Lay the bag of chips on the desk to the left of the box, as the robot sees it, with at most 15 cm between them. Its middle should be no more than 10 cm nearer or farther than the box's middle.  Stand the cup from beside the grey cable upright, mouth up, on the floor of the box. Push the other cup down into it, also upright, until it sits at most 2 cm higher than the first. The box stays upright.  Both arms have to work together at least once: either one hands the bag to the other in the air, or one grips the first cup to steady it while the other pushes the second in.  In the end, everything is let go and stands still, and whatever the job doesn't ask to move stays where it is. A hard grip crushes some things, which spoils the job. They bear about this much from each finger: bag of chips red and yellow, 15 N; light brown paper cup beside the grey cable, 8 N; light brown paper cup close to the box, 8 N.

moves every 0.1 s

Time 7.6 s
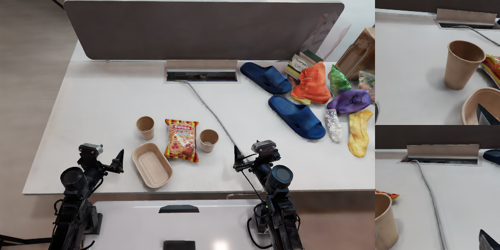C558 R557684345470518594595512528087 L435689341529523593595484474088

R496500502500495499500 L503500504500504501500
R493500503501491499500 L506500507500507502500
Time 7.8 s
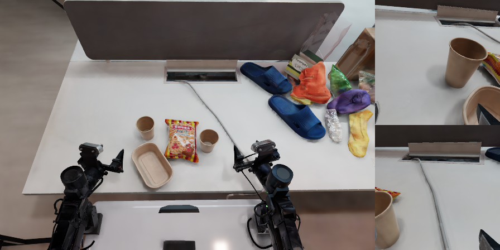C558 R557685346467520592594512531087 L434690342530526592595483473088

R482497506503479498500 L515495517503517504500
R475496508505469497500 L522491524505526506500
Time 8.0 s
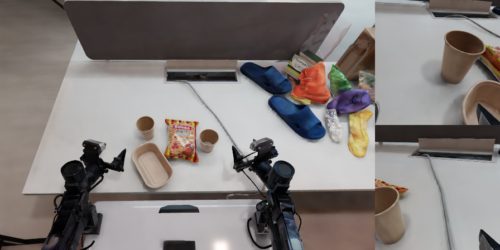C558 R554687347456522587590513542087 L437693345539530587592483465088

R468495508507461496500 L527485531508533507500
R467491508510459495500 L530480534511536508500
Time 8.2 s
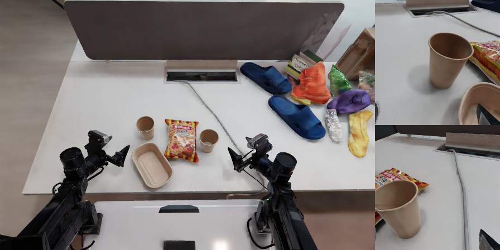C558 R549688348437522575578513562087 L441691352554530578584486447088

R468492508512460495500 L528485531510535508500
R471498506510461495500 L526490526507533508500
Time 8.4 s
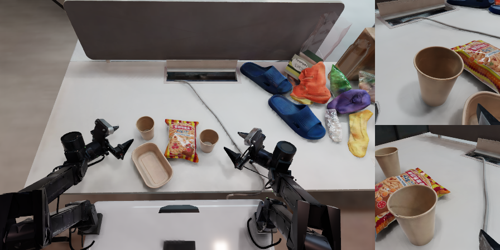C558 R543687350421520558561508579087 L445688359568530567571493430088

R478501502508470496500 L519495517504524506500
R484503499505479498500 L514499508502517504500
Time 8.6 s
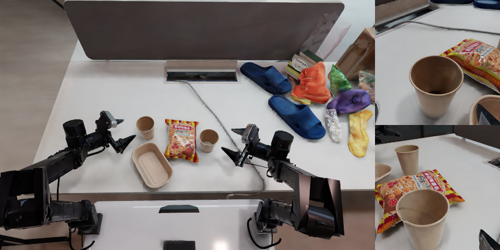C558 R540687351413520545546503589087 L448688363575531558562497422088

R491503496502489499500 L509501500501510502500
R496500497501495500500 L506499497501506500500
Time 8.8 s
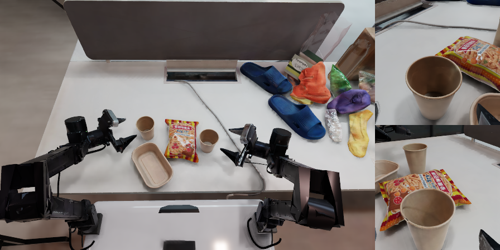C558 R539688351411520541542502591087 L448688363577532555559498419088

R497499497 L504498496500503499500
R498499497 L503498497
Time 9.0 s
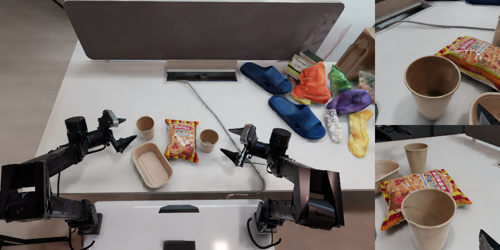C558 R539688351411520540542501591087 L449688363577532555558498419088

R498499498 L503498498
R498499498 L503498498
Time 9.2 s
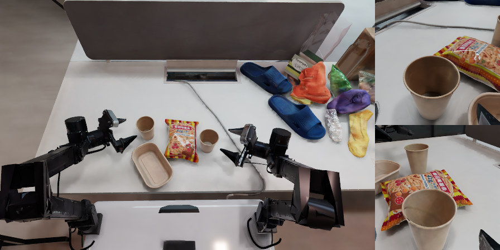C558 R539687351410520540541501591087 L449688363578532554558498418088

R499499498 L503498498
L501499499
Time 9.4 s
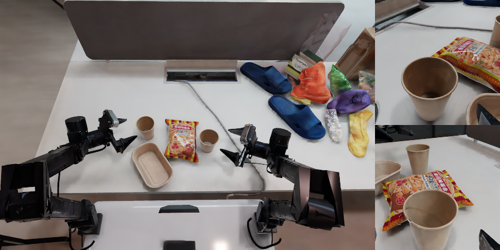C558 R538687350410519539540502591087 L449688362578532553557497418088

hold
hold
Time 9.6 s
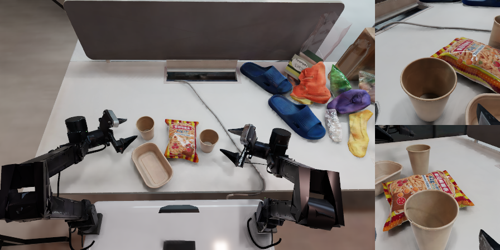C558 R538687350410519539540502592087 L449688362579532553557497418088

hold
hold
R494505503 L506502504
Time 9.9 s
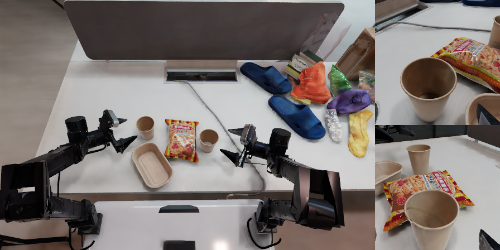C558 R538687350410519539540502592087 L450688362579532553556497417088

R488509506 L511504507
R479517513 L521508515
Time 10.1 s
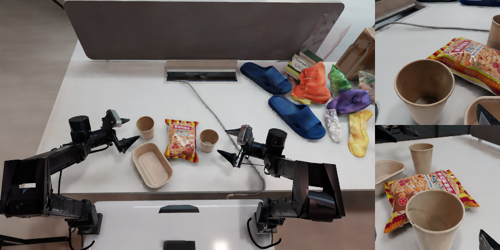C558 R535690351409519537538503592087 L453689363580532551555497417088

R473521519 L526510522
R475517519501503499500 L524508521
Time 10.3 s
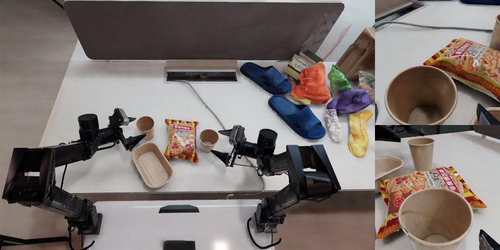C558 R529695353409520536538503593087 L458692367580532551555497416088

R480511517502503499500 L518505518502497501500
R486506513502503500500 L513503514502497500500
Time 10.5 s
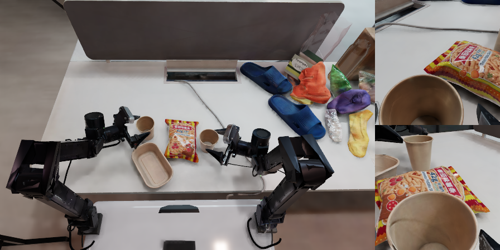C558 R525697355409521537538503592087 L461693370579532551555498417088

R489505511 L510503512
R494501508501502500495 L504501508501498500495
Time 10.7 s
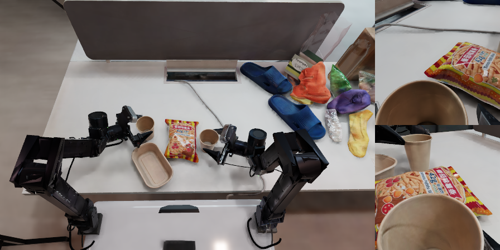C558 R523698356409520537539502592086 L463694371579532552555498417087

R498500505501502500495 L501499505501498500495
R501500503501502500495 L499499503500498500495
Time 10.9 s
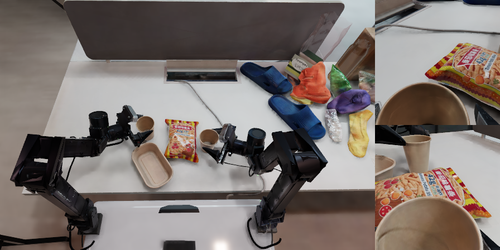C558 R523698357409520538539502592083 L463694372579532552555498417083

R501500502501502500495 L499500503500498500495
R501500502500502500495 L499500502500499500495
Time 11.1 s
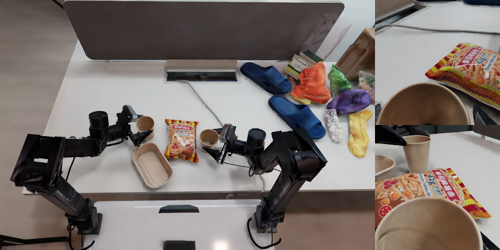C558 R523698357410520538539501592079 L463694372579532552556498417080

R501500502500502500495 L499500502500499501495
R500500502500501500495 L500500502500499501495
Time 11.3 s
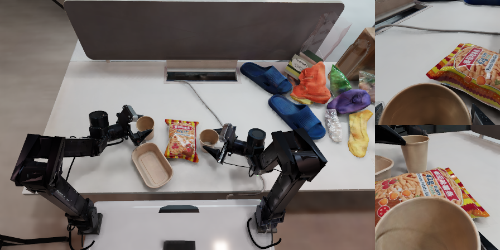C558 R523698357410520539540502592076 L463693372579532553556498417077

R500500501500500500495
R500500501500500500495
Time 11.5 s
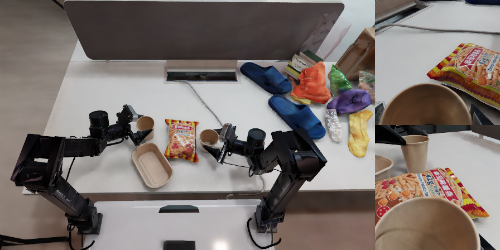C558 R523698357410520539540501592073 L463693372579532553556498417076

R500500500500500500495
R500500500500500500495
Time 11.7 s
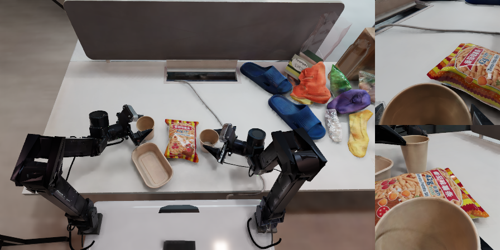C558 R523698357410520539540501592070 L463694372579532553556498417076

R500500500500500500495
hold
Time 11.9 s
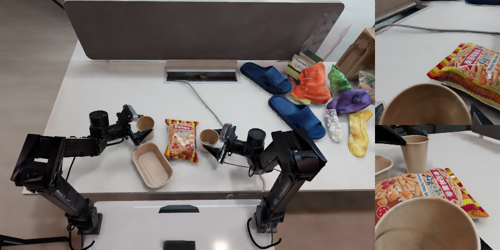C558 R523698357410520539540501592069 L463694372578532553556498417076

hold
R500494500500500500508 L499494500500500500495
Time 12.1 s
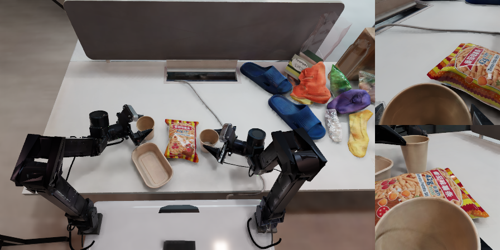C558 R523697357410520539540501592069 L463693372578533553556498418076

R500487500 L499487500500500500508
R500474500 L500472500
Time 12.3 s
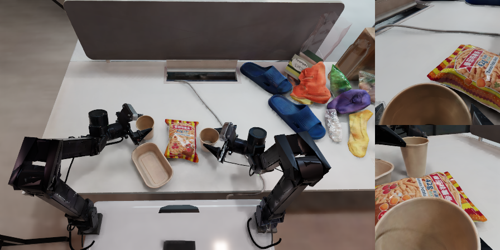C558 R523694357410519539540501592069 L463691372578533553557498418076

R500465500 L500462500
R500470499 L500467499
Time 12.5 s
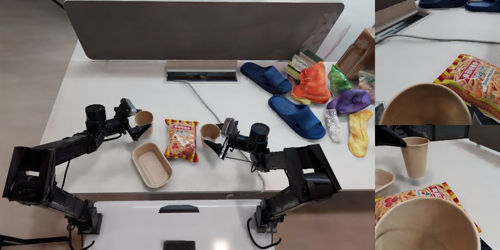C558 R523686358410518539540500592069 L463683373578532554557499418076

R500481498 L500478498
R500494498497500499500 L500491498
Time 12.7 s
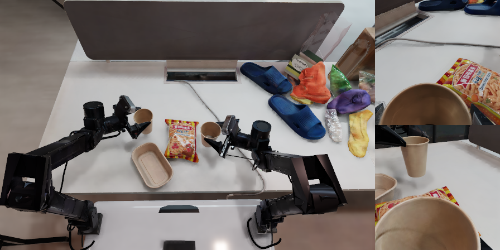C558 R523684357410519539540501592069 L463680372578533553557498418076

R500498500 L500496500
hold
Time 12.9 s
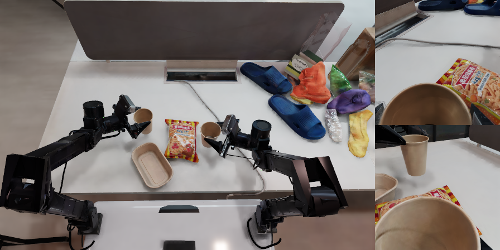C558 R523684357410520539540502592069 L463680372578533553557498418076

L500498501
L500498500
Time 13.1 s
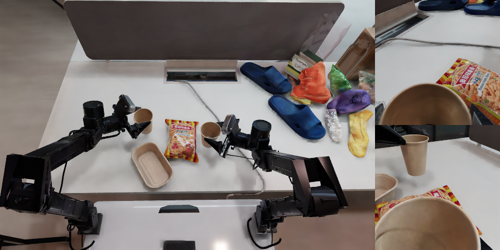C558 R523684357410520539540502592069 L463680372578533553557498418076

L500498501
L500498500
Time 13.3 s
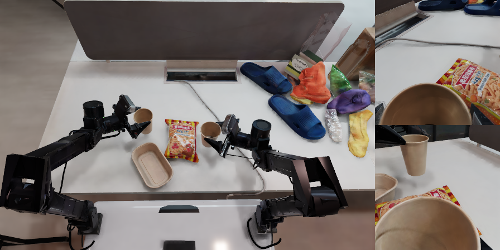C558 R523684357410520539540502592069 L463680372578533553557498418076

L501498500
hold
hold
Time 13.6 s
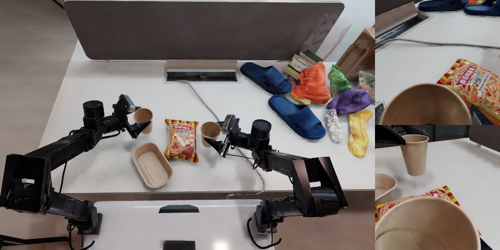C558 R523684357410520539540502592069 L463679372578533553557498418076

hold
hold
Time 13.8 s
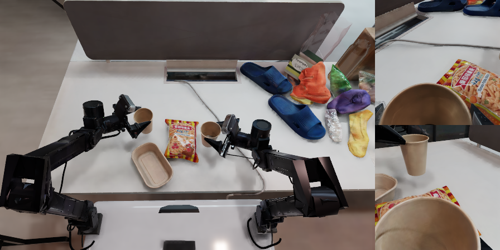C558 R523684357410520539540502592069 L463679372578533553556498417076

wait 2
R492497496500499500500 L498498495
R484495492500498500500 L496496490
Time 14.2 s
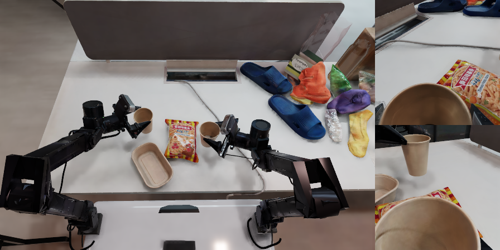C558 R521683356410520538539501592069 L463678372578532553556499417076

R467491483500495500500 L492491476500501499500
R454489476499494500500 L489490464500502498500
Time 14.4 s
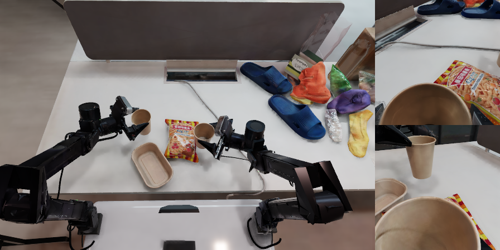C558 R514681352408520534535500594069 L461676367579531553556499417076

R445489471498493500500 L487487455500503498500
R443491472498494500500 L486486451500503498500
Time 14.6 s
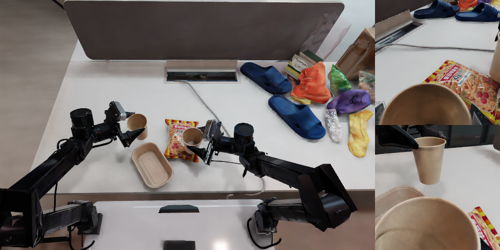C558 R503679346406520528529500596069 L459672359580528553555500417076

R442497472499494500500 L485485449499504499500
R442502473499494500500 L485487448498504499500
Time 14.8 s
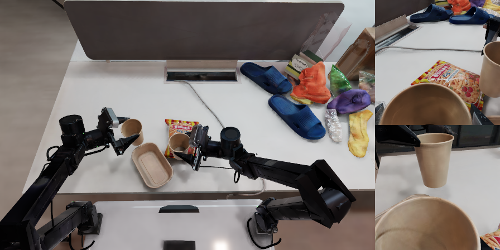C558 R492679339405522523523501597069 L456668350581527552554501416076

R443506474500494501500 L487490451498504499500
R444506475500494502500 L489492454498503498500
